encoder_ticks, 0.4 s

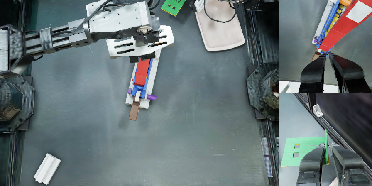R joints -61 11 40 -55 -29 37, 366 -159 84, 47 72 -50, 83 -55 0, 4. L joints 5 26 -39 5 104 -96, 54 0 239, 8 3 -100, 20 -98 -1, 0. Camera -199 8 874, 24 0 -97, -4 -100 -1
1358,2173,2498,1426,1717,2473,4,2108,2342,1601,2099,3229,959,0

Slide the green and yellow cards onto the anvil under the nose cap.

1383,2253,2383,1251,1652,2571,0,2226,2347,1516,1966,3228,1007,0
